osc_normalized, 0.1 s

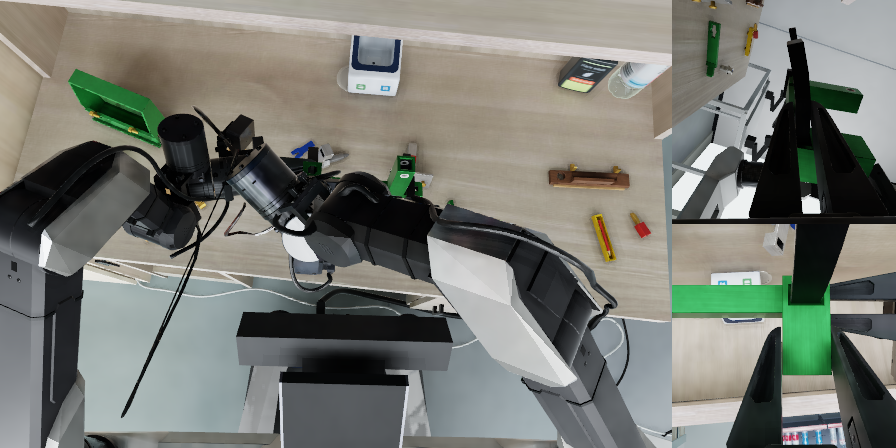R 366 37 197, 60 4 -80, 3 100 7, 26. L 397 45 164, 21 -96 -17, 32 -9 94, 8. Camera 152 -2 830, 23 0 -97, 2 -100 0

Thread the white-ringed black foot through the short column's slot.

[0.002, 0.002, 0.001, 0.005, -0.004, -0.003, 1.00, -0.003, -0.004, 0.000, 0.000, 0.000, 0.000, 0.57]
